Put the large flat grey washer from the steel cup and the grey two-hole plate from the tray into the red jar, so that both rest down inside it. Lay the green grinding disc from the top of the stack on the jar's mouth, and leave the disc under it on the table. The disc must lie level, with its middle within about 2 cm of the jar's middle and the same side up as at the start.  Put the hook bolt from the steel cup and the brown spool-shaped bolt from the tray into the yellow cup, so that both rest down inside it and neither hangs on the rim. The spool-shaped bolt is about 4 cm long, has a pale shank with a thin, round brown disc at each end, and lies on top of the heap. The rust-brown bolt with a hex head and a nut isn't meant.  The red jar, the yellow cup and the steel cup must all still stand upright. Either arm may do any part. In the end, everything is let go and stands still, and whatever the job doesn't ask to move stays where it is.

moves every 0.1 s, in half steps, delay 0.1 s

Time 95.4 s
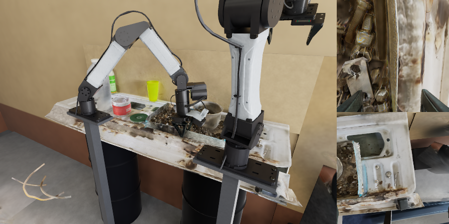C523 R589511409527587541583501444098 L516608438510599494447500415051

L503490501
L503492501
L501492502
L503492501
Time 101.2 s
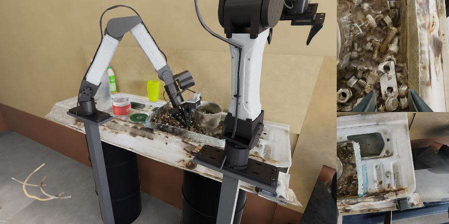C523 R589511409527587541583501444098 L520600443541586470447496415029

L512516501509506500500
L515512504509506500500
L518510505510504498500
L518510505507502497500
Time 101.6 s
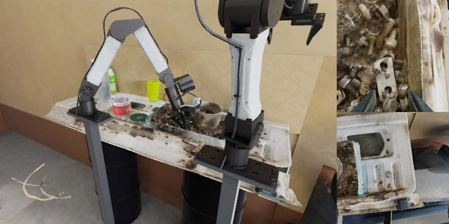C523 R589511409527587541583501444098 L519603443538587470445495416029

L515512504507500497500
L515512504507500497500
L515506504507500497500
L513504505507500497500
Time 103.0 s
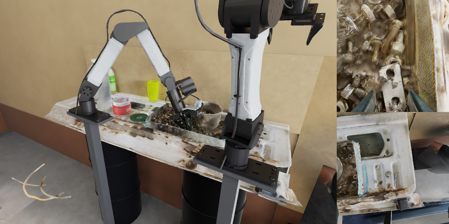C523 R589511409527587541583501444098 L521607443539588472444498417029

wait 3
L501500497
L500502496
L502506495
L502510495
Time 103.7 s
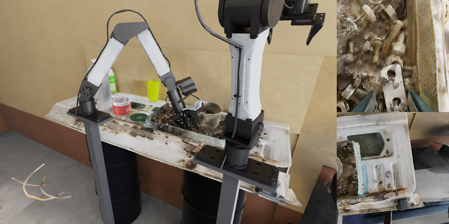C523 R589511409527587541583501444098 L521607443539588473444499417029

L503512496
L504512500
L502514499
L497516499
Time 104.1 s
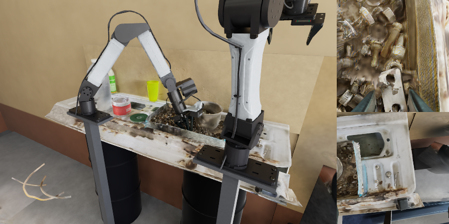C523 R589511409527587541583501444098 L522608443539588472444499417029

L494514501
L492512502
L489512501
L489510501
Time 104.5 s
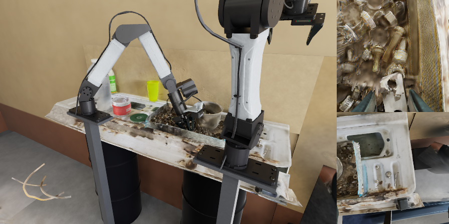C523 R589511409527587541583501444098 L523608442541587472443500418029

L487510501
L487510501
L487510501
L487510501
L487510501
L487510501
L489510501
L489510501
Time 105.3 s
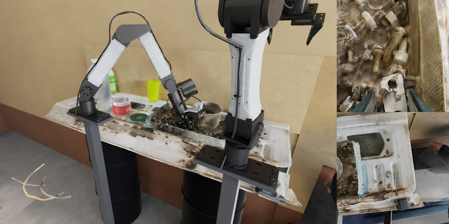C523 R589511409527587541583501444098 L524609442541587472444500417029

L488508499
L488508499
L488508499
L487508501
L488508499
L488508499
L491506500502500504495
L491506500500500504495
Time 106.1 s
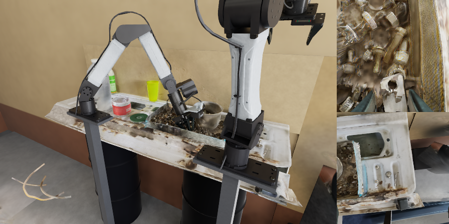C523 R589511409527587541583501444098 L524609442541587472444500417028

L492506502
L494506501
L494504501
L493504499
L494504501501500502494
L494504501501500502494
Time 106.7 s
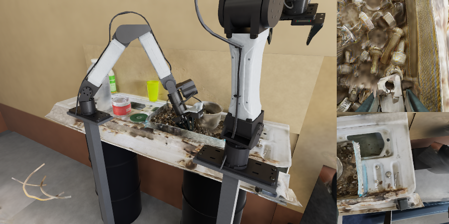C523 R589511409527587541583501444098 L523609442541587472444500417023

L494504501501500502488
L495504503501500502489
L495504504501500502490
L495504503501500502494
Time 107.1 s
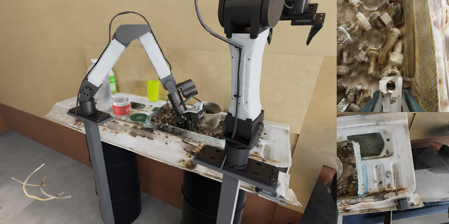C523 R589511409527587541583501444098 L523609441541587471443499418019

L495504503501500502494
L495504503501500502494
L495504503501500502504
L496504502
L496504502
L495504503
L496504502
L495504503
L496504502
L496504502
L496504502
L496504502
L495504503
L496504502
L496502502
L499500503
L501494502500500500500
L504488500
L504476498
L504464498499500498500
L499450498
L497436499
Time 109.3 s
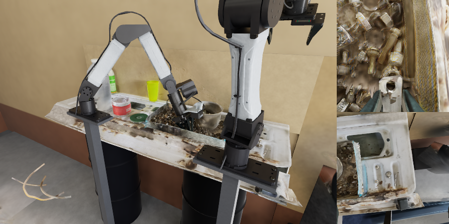C523 R589511409527587541583501444098 L523609441541587471443499418019

L489414501
L486396504499500494500
L480386518499498487500
L473382528498496486500
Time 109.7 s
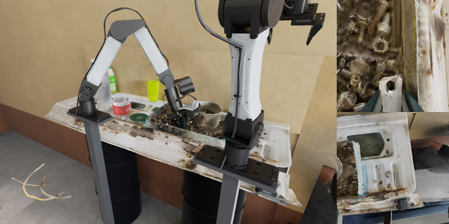C523 R589511409527587541583501444098 L514605444532591475445496417019

L455396550499492487500
L445408566501490488500
L438418580506488489500
L441422590510488489500
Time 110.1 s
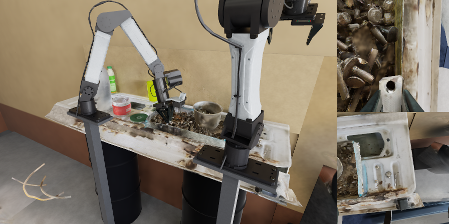C523 R589511409527587541583501444098 L496599453523595477453490413019

L444424593512490488500
L443426595514490487500
L438432598515492489500
L435436601517492490500
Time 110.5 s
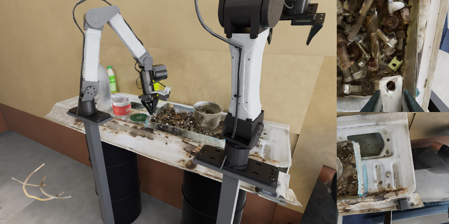C523 R589511409527587541583501444098 L476594467515597482463488408019

L434440604520492491500
L431442608521492492500
L429442611524494495500
L425444617525494497500
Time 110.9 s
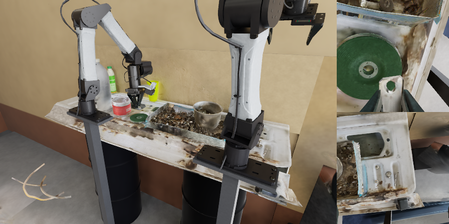C523 R589511409527587541583501444098 L459591479508598484473487405019

L427444623530496497500
L430442633531496496500
L445444628533498495500
L457448620533498495500
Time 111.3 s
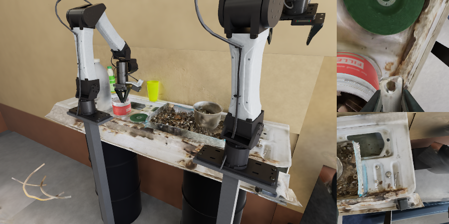C523 R589511409527587541583501444098 L437588492498599486484486402019

L480458598530502493500
L495462584527502492500
L514464571527502487500
L525464568526502485500
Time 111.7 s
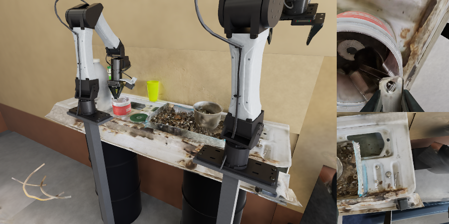C523 R589511409527587541583501444098 L428587498493599488486487402019

L532466564528502485500
L534466563528500485500
L535466565527500483500
L535466565527500483500
